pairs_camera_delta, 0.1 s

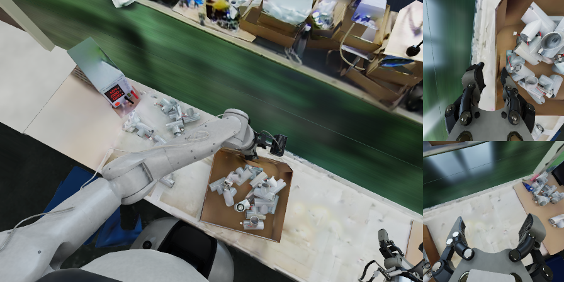R 561 312 646, 60 -34 73, 68 70 -23, 121. L 174 42 827, 47 31 83, -28 94 -19, 33. Camera 916, 0 -30 -95

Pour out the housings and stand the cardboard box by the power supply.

R: position x=+0 y=+0 z=+0 | L: position x=+0 y=+0 z=+0 grip=-1
